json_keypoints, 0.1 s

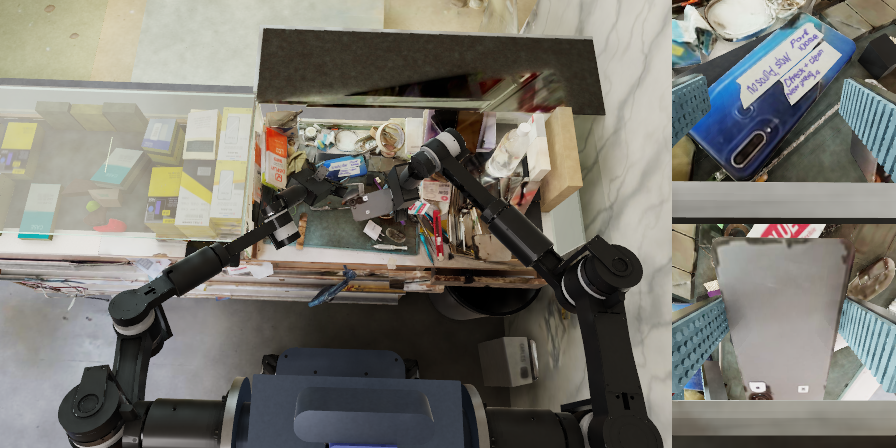R 564 -116 106, 16 7 -99, -95 -26 -17, 71. L 674 42 41, 60 -42 -68, -59 -81 -1, 82. Camera 79 39 1330, 32 0 -95, 3 -100 1
{"right": {"points": [545.0, -124.5, 224.6, 607.0, -104.0, 114.1, 520.5, -127.8, 98.7]}, "left": {"points": [602.5, 93.1, 123.0, 644.3, 0.9, 40.7, 704.2, 83.9, 41.8]}}

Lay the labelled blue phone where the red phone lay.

{"right": {"points": [544.9, -124.6, 224.6, 587.4, -109.4, 110.6, 540.0, -122.5, 102.1]}, "left": {"points": [611.3, 114.3, 126.9, 641.1, 16.7, 45.1, 711.2, 93.8, 45.0]}}
